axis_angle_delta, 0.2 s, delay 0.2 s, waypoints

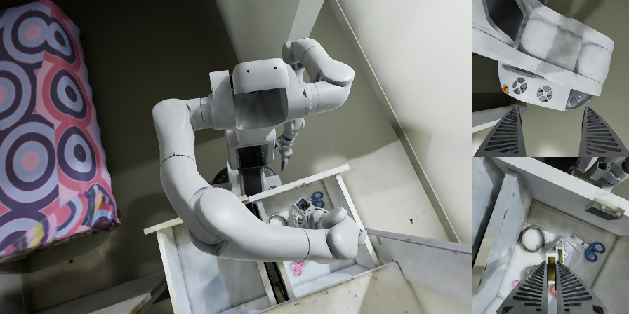R 105 143 165, 2 0 -100, -55 84 -1, 13. L -214 184 -268, 37 -15 -92, -90 -31 -31, 119. Base. Camera 20 -102 1055, -23 3 -97, 14 99 0

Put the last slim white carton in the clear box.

right position: -1.0 1.4 -1.1; rotation: -0.02 0.28 0.96 1.8; gripper: 0.0
left position: -0.1 0.0 0.0; rotation: 0.50 0.16 -0.85 0.3
base: 0.0 0.0 0.0
